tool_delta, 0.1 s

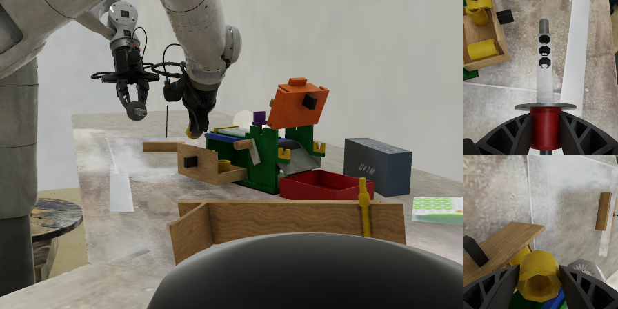R -82 158 1140, -20 73 66, -14 -69 71, 36. L -248 132 1273, 21 86 -47, -92 0 -40, 26. Camera 294, 0 19 98, 100 0 0

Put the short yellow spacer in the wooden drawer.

R490500495504497492484 L500500500500500500486
